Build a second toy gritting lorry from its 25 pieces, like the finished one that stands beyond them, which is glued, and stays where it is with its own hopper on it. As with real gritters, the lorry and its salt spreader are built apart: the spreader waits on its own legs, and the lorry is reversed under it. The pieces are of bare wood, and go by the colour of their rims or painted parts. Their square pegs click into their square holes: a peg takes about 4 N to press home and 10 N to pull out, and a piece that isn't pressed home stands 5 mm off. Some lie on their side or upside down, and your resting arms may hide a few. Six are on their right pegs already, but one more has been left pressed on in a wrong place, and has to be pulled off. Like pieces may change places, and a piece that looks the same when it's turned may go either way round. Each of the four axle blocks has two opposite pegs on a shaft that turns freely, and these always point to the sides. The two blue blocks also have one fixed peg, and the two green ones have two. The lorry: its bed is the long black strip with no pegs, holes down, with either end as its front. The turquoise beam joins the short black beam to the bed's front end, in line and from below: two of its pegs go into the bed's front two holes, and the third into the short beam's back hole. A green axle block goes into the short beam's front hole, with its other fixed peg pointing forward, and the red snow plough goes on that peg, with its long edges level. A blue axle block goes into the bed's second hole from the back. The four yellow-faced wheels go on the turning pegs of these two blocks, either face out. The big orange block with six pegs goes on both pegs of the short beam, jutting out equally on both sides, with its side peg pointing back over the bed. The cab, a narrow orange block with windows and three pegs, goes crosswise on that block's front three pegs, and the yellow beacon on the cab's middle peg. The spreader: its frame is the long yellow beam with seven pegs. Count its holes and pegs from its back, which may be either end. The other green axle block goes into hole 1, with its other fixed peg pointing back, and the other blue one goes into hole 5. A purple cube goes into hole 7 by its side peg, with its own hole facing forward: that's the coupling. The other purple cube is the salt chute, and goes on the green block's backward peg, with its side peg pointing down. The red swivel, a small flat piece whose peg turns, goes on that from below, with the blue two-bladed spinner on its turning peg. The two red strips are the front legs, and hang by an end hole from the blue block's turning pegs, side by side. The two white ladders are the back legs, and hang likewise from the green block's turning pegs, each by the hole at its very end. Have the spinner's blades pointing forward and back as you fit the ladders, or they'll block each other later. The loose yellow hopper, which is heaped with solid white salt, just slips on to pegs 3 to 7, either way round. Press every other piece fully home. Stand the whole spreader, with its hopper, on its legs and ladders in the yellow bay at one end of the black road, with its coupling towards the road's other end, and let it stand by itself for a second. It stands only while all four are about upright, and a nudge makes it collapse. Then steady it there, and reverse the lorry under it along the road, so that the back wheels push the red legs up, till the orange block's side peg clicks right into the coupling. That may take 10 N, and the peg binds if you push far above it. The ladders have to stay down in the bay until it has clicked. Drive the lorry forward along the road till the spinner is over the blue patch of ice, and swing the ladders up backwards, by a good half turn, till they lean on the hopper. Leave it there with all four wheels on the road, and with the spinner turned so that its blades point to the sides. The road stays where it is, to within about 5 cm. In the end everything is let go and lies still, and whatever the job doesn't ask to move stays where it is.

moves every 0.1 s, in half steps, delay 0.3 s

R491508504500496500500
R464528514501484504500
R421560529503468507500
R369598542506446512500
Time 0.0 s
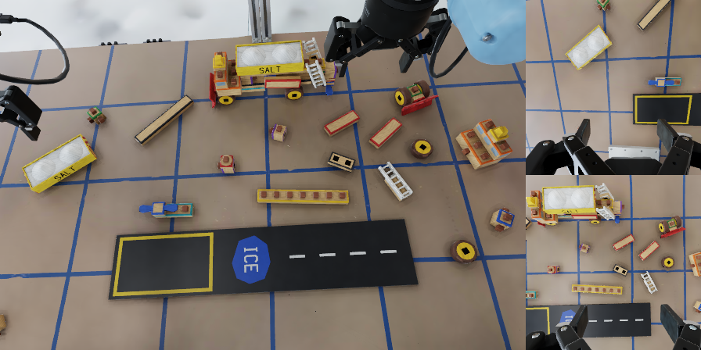C567 R533606340500599512600499504088 L389614319489599492599511500087

R315638547509426516500
R264674542512408521500
R304644529509424516500
R278666510512412519500
R336624499509436514500
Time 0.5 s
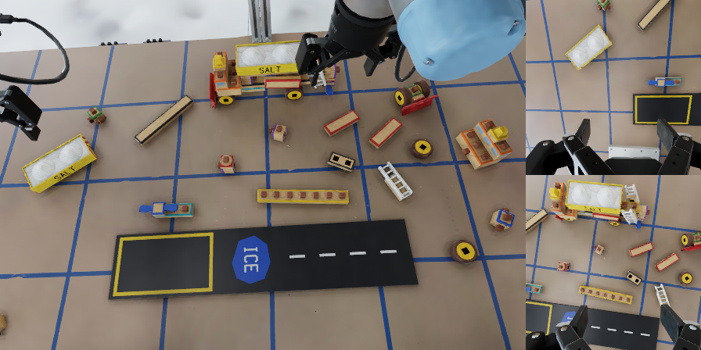C567 R522614344495599513598502520088 L389614319489599492599511500087

R301652481512420517500
R268678454516408520500
R309648456514422518500
R285668428518412521500
R344624439513434515500
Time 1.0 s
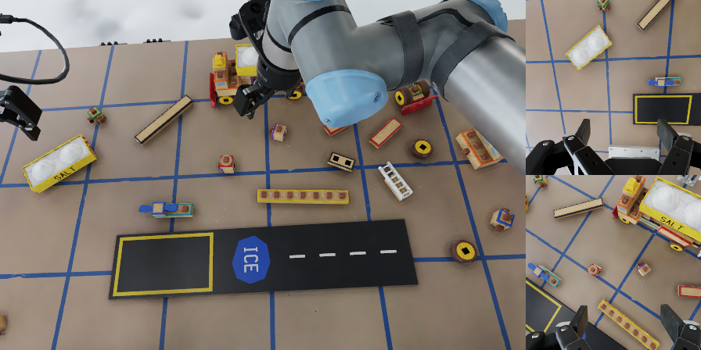C567 R489639347479597513578509562088 L389614319489599492599511500087

R323642414516424520500
R314654389517416523500
R350624404516432518500
R350630387518428521500
R364622380518432519500
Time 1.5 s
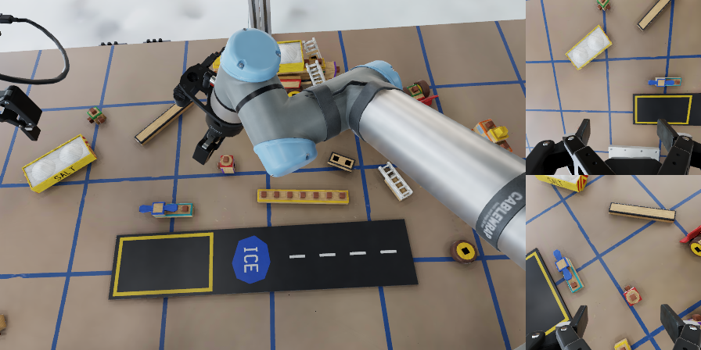C567 R462659340466594509549509587088 L389614319489599492599511500087

R377612383516438518500
R404590400513450515500
R436562430508466510500
R463538456505480505500
R481520477503490503500
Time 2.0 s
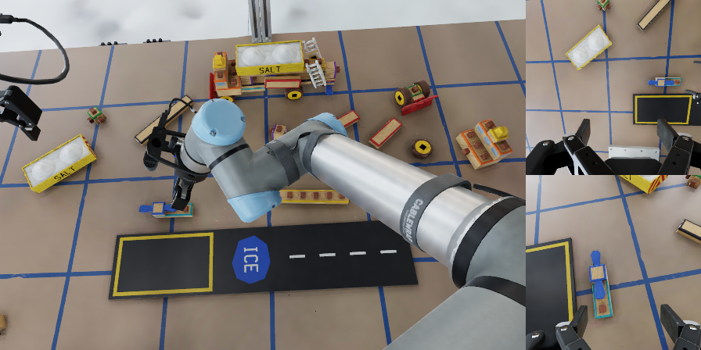C567 R437681322453589502509503600088 L389614319489599492599511500087

R491510488
R495506495
R497504497
hold
hold
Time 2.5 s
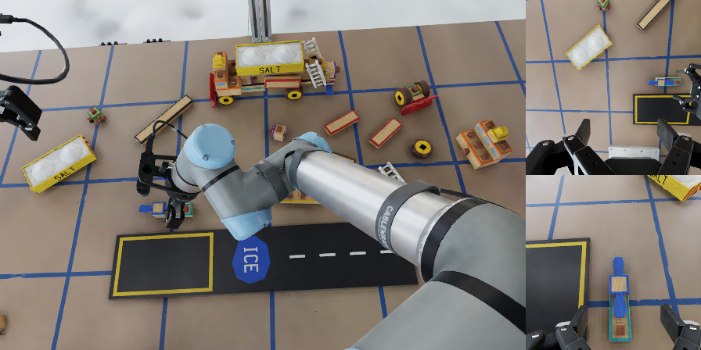C567 R431687315451587499498500600088 L389614319489599492599511500087

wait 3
R500500500
R500504500
R500510498500500500460
R500516498500500500460
R499522498498500500460
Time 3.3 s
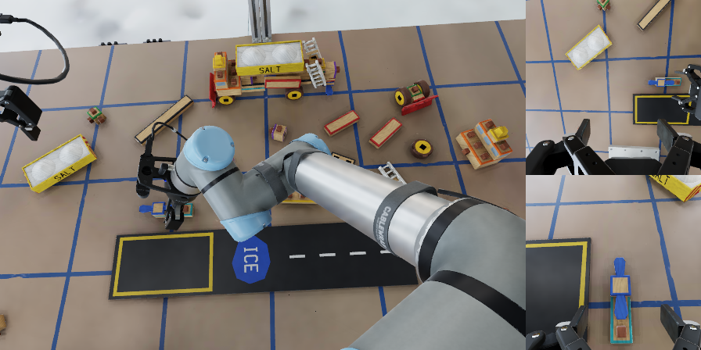C567 R431687315450587499497500600088 L389614319489599492599511500087

R499526498
R499526498498500500472
R499520498500500500486
R498518500
R500518498
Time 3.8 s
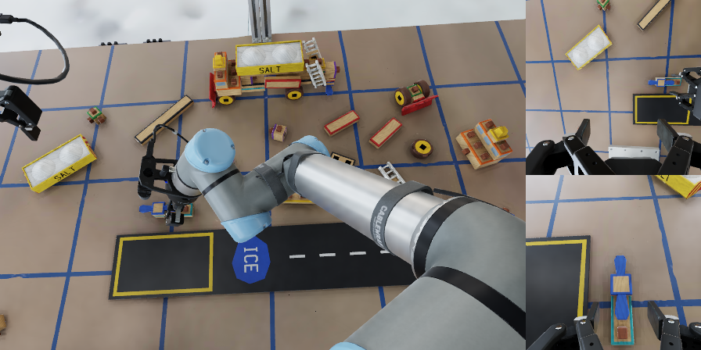C567 R431689314451587499497500600062 L389614319489599492599511500087

R500518498
R500518498
R500514500
R500514500
R500512500
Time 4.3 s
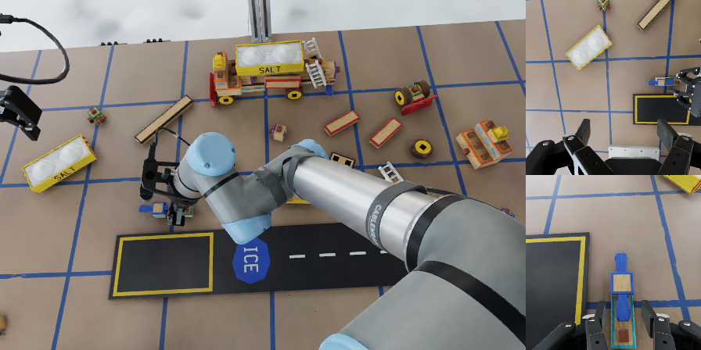C567 R430692314450587499497500600048 L389614319489599492599511500087

R500512500
R500512500
R500512500
R500510500
R500510500
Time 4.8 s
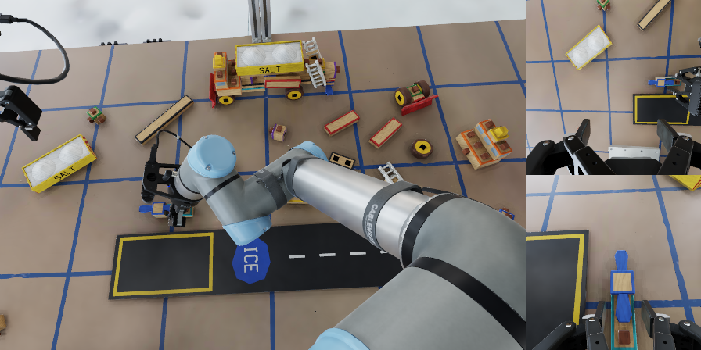C567 R430694314450587499497500600048 L389614319489599492599511500087

R500508500
R500508500
R500508498
R500508498
R502508499
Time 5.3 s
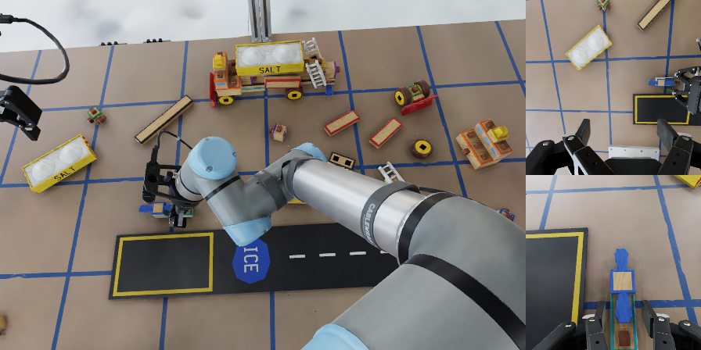C567 R430696314450587499497500600048 L389614319489599492599511500087

R502508500
R502508500
R500508500
R500508500
R500506500500500500460
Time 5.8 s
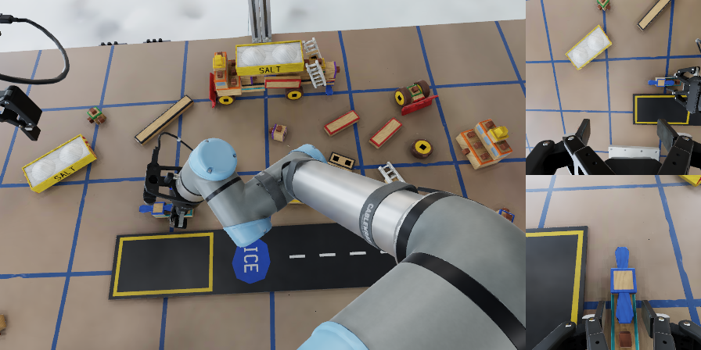C567 R430697314450587499497500600048 L389614319489599492599511500087

R502504500500500500460
R502502500500500500460
hold
R500502500500500500464
R500502500500500500469
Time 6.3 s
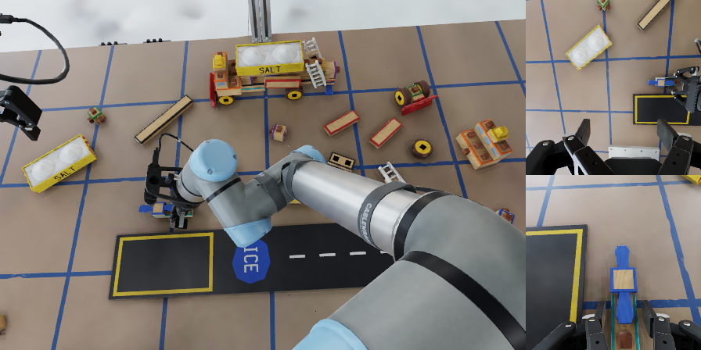C567 R430698314450587499497500600048 L389614319489599492599511500087

R500502500500500500469
R500500500500500500469
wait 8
L502504500
L503514503500492498500
L508528508503484497500
L516548512503474495500
L523568518506462493500
L528588519507452489500
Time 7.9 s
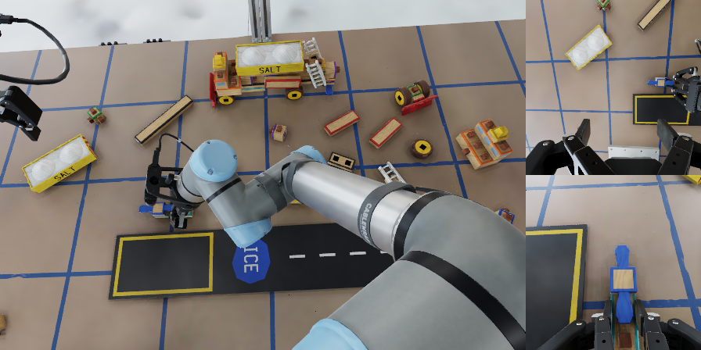C567 R430698314450587499497500600031 L389614319489599492599511501087

L536604521507442487500
L543618520506434485500
L549630518504426484500
L554640515502420482500
L559646510502414482500
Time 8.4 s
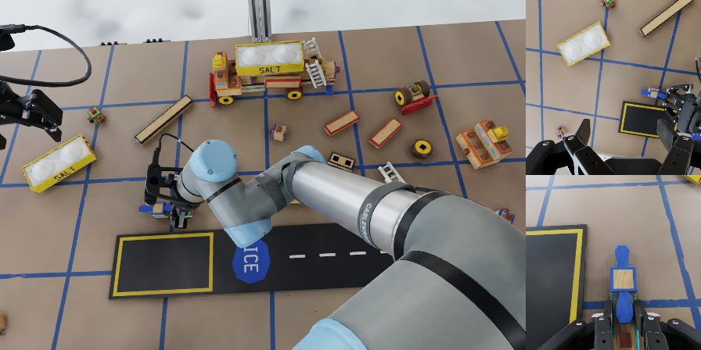C567 R430698314450587499497500600031 L392625321495600493598506521087

L565650503501410480500
L568650497497408479500
L572648490495406478500
L573642484491408477500
L573636478489410477500
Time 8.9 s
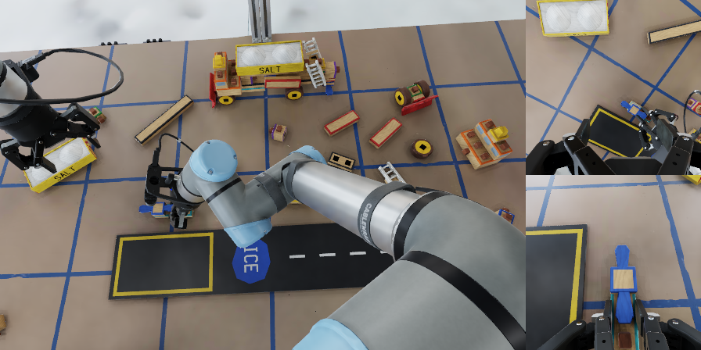C567 R430698314450587499497500600031 L401645323507600495580497559087

L572628472489412477500
L571616469487416476500
L567606466487422478500
L562592465486430480500
L555580468486438482500
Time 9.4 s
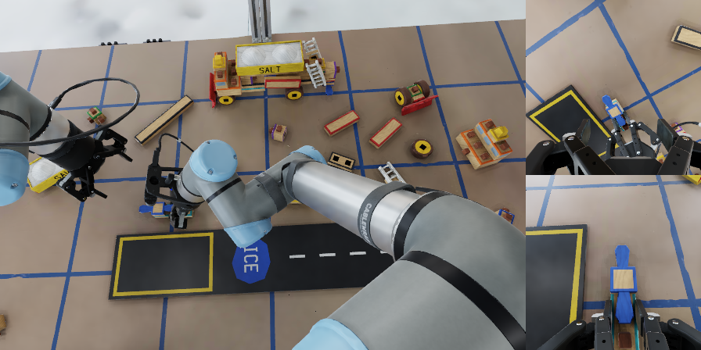C567 R430698314450587499497500600031 L411666321520598498543493590087

L546566470487448485500
L539552474489458487500
L527536482492470490500
L517524488495480495500
L510514492497488497500
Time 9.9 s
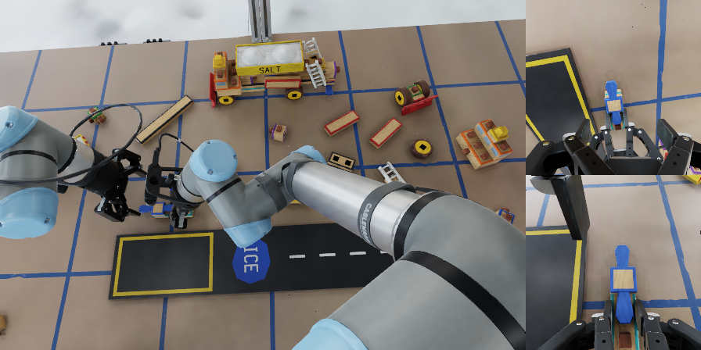C567 R430698314450587499497500600031 L420680316531595500509497600087

L505508497499494498500
L502504499
hold
hold
hold
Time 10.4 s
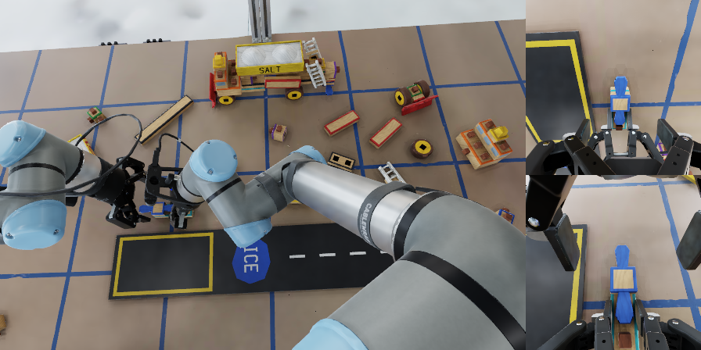C567 R430698314450587499497500600031 L423683315533594501498500600087

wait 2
L500502500
L500504500
L500510500500500500464
L500516498500500500464
L500520498500498500464
L499522498
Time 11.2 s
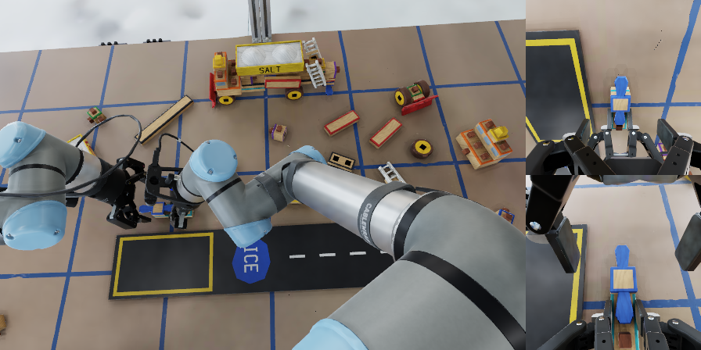C567 R430698314450587499497500600031 L423684314534594501498500600087

L499524498500498500480
L500520498
L500518498
L500516500
L500516500
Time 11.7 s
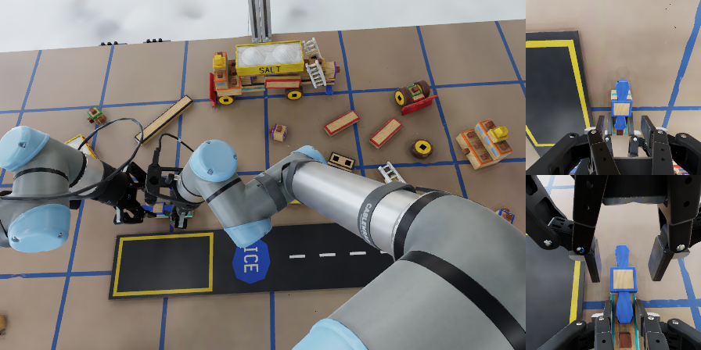C567 R430698314450587499497500600031 L423687314534594501497500600051

L500516500
L500512500
L500512500
L500510500
L500510500
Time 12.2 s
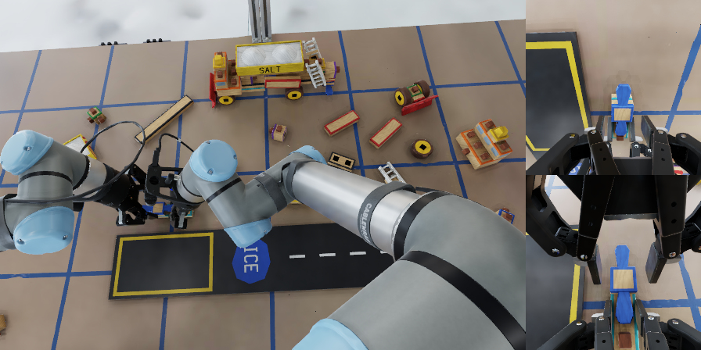C567 R430698314450587499497500600031 L423689314534594501497500600052

L500510500
L500510500
L500510500
L500508500
L500506500
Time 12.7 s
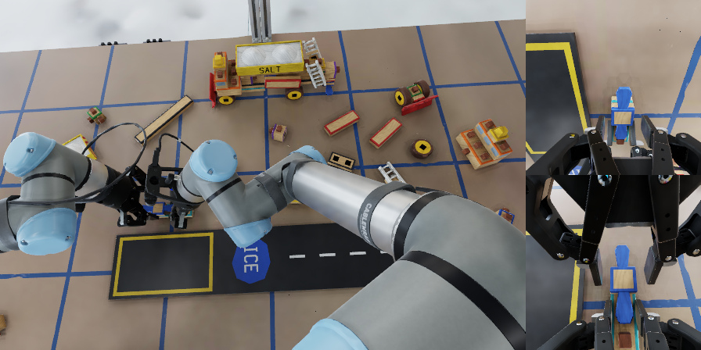C567 R430698314450587499497500600031 L423691314534594501497500600052

L500506500
L500506500
L500508500
L500508500
L500506500
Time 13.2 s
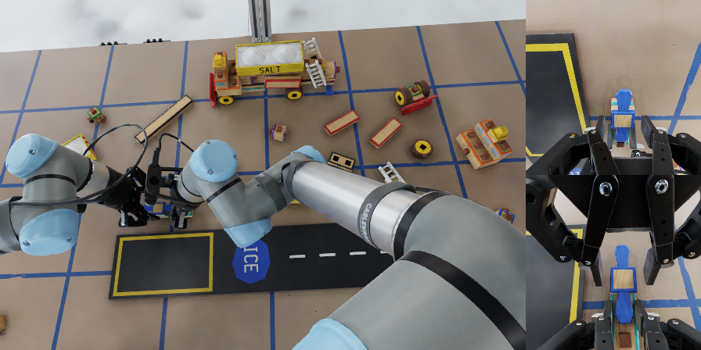C567 R430698314450587499497500600031 L423692314534594501497500600052

L500506500
L500506500
L500504500500500500460
L500504500500500500460
L500502500500500500460
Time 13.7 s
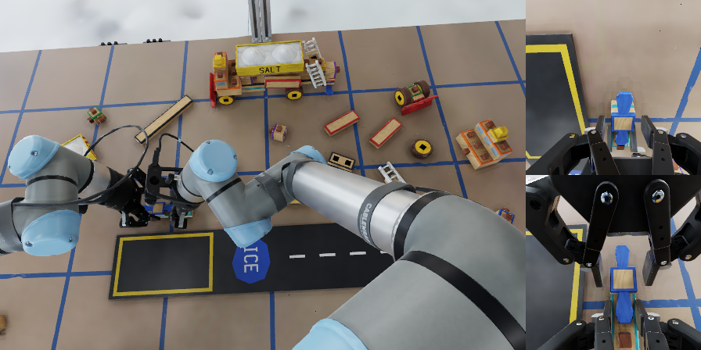C567 R430698314450587499497500600031 L423693314534594501497500600052

hold
L500500500500500500464
L499494494500500500469
L499494494500500500469
L499494494500500500469
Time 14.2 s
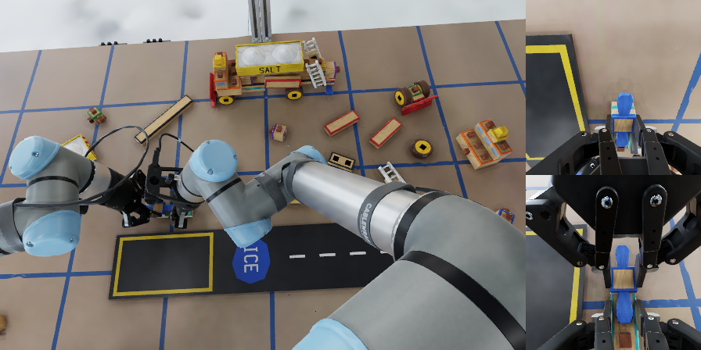C567 R430698314450587499497500600031 L423694314534594501497500600031

L501494496
L501494496
L500496498
L500496498
hold
